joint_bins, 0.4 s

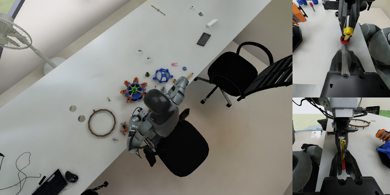R joints -43 -60 100 -10 22 -36 -4, 103 -5 56, 12 95 -27, 99 -13 0, 5. L joints -2 53 -34 -30 -4 13 -48, 106 26 22, -6 -80 -60, -100 7 1, 11. Camera -76 196 1235, 23 -20 -95, -68 -74 -1

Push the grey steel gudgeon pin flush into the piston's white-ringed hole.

128 128 128 127 127 128 128 0 133 135 136 129 122 120 126 75
